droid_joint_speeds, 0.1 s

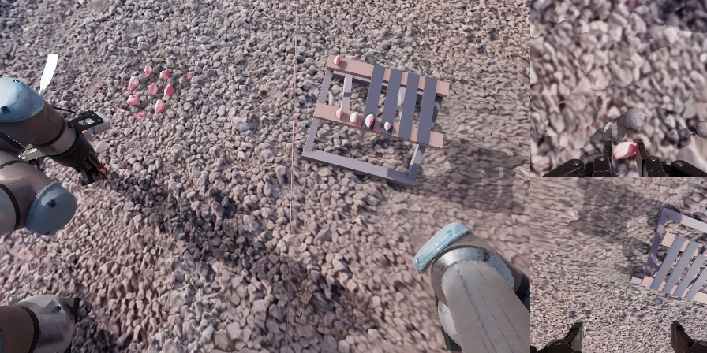R joints 44 -125 110 -94 -70 -42, 380 -539 418, 47 2 -88, -2 100 1, 87. L joints 57 -89 141 -141 -90 36, 363 393 28, -1 0 -100, 93 36 -1, 27. Camera 66 -5 764, 34 -2 -94, -3 -100 1

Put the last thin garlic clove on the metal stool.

[0.00, 0.00, 0.00, 0.00, 0.00, 0.00, 0.00, -0.01, -0.06, -0.05, 0.09, 0.00, 0.00, 1.00]
